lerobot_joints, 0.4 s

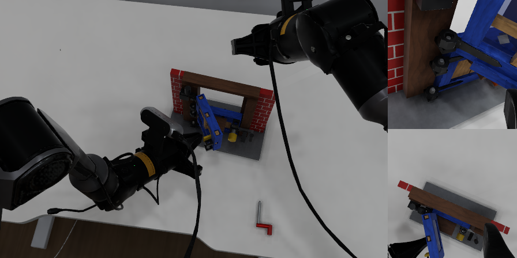R joints 32 97 -94 -5 59 18, 385 -80 349, 47 20 -86, 30 -95 -7, 26. L joints -41 123 -33 -1 -59 -14, 316 21 104, 66 -59 -47, -54 -80 26, 0. Camera 5 -17 886, 39 5 -92, 13 -99 0
{"right_j1.pos": 32.5, "right_j2.pos": 97.1, "right_j3.pos": -94.0, "right_j4.pos": -5.4, "right_j5.pos": 59.4, "right_j6.pos": 17.7, "right_grip.pos": 26, "left_j1.pos": -41.4, "left_j2.pos": 123.4, "left_j3.pos": -32.5, "left_j4.pos": -1.0, "left_j5.pos": -58.6, "left_j6.pos": -14.0, "left_grip.pos": 0}

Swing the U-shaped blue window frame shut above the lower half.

{"right_j1.pos": 32.5, "right_j2.pos": 97.1, "right_j3.pos": -93.8, "right_j4.pos": -5.8, "right_j5.pos": 59.1, "right_j6.pos": 17.8, "right_grip.pos": 26, "left_j1.pos": -41.6, "left_j2.pos": 123.7, "left_j3.pos": -33.3, "left_j4.pos": -1.0, "left_j5.pos": -58.0, "left_j6.pos": -14.1, "left_grip.pos": 0}
